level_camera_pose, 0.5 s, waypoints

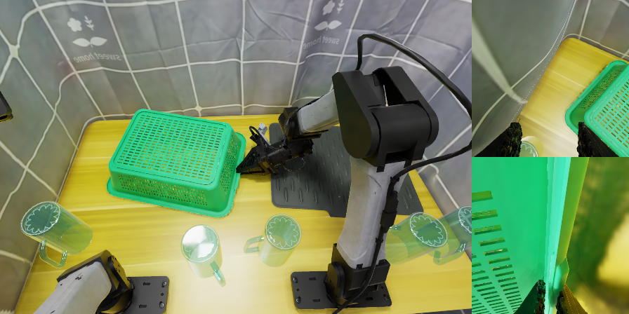R 27 568 367, -86 48 -16, 48 87 5, 11. L -346 243 252, -37 71 60, 85 1 52, 40. Camera 592, 2 81 59, 100 -2 0
R507642342414548484548587505011 L413561313463571560585501552040

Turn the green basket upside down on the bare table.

R507642342414549485549587507000 L413561313463571560585500552040
